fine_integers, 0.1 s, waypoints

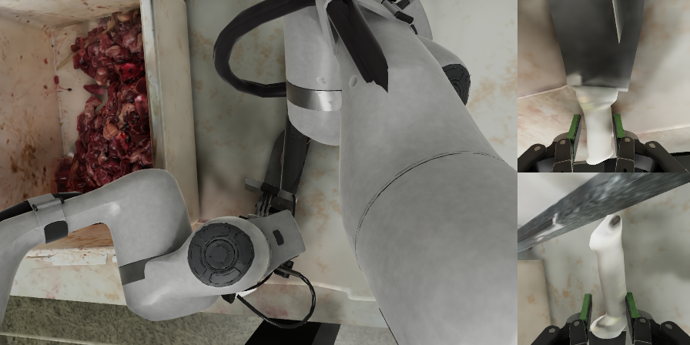R 626 126 58, 40 53 -75, -9 -79 -60, 41. L 255 233 22, -23 18 -96, -33 -94 -9, 41. Camera 453 -14 841, -6 28 -96, -2 -96 -28
62639,12555,5829,-24637,2771,-4772,4149,25458,23293,2153,-29384,4799,3861,4089

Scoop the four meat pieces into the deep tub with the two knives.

63857,13533,4229,-24688,3392,-4389,246,25354,23470,2328,-29483,4855,4037,86
